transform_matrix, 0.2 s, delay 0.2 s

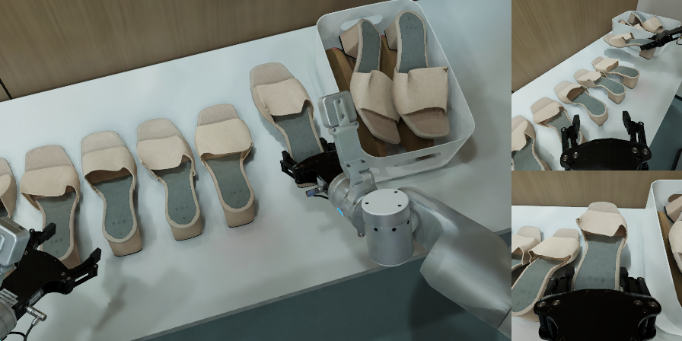R 657 -134 118, 80 13 -58, 13 -99 -4, 57. L 572 239 185, 64 -61 -46, -69 -72 0, 70. Camera 198 76 1055, 43 -12 -89, -27 -96 0
right matrix: 0.583 0.130 0.802 0.657 0.043 -0.991 0.129 -0.134 0.812 -0.041 -0.583 0.118; gripper: 0.057
left matrix: 0.333 -0.693 0.639 0.572 -0.322 -0.721 -0.614 0.239 0.886 -0.001 -0.463 0.185; gripper: 0.070

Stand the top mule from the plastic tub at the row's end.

right matrix: 0.582 0.127 0.803 0.658 0.041 -0.991 0.127 -0.135 0.812 -0.041 -0.582 0.092; gripper: 0.016
left matrix: 0.333 -0.693 0.639 0.572 -0.321 -0.721 -0.614 0.239 0.886 -0.001 -0.463 0.185; gripper: 0.071
